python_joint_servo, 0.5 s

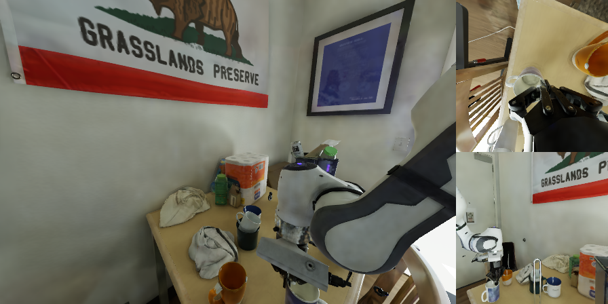R joints 30 17 -10 -133 2 148 89, 489 176 106, -1 -2 -100, 95 32 -2, 6. Camera 344 507 544, 77 -60 -21, -61 -79 1
arm.servo_j([0.525, 0.304, -0.170, -2.316, 0.042, 2.589, 1.547])
arm.gripper.move(0.006)

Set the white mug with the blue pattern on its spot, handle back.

arm.servo_j([0.517, 0.326, -0.175, -2.329, 0.084, 2.624, 1.652])
arm.gripper.move(0.000)
